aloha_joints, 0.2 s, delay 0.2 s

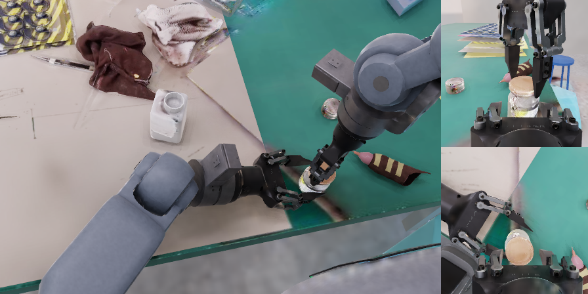R joints -115 -66 56 118 145 -28 23, 340 -153 66, -1 0 -100, 54 -84 0, 59. L joints 42 -61 20 -93 -18 7 45, 345 -148 28, 1 -94 -34, -100 -1 0, 62. Camera 38 199 852, 43 -21 -88, -23 -97 12
[0.738, -1.063, 0.349, -1.622, -0.306, 0.127, 0.785, 0.60, -2.003, -1.159, 0.983, 2.066, 2.539, -0.492, 0.400, 0.57]

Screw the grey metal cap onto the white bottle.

[0.735, -1.064, 0.351, -1.625, -0.307, 0.130, 0.791, 0.61, -2.004, -1.157, 0.985, 2.066, 2.535, -0.484, 0.399, 0.57]
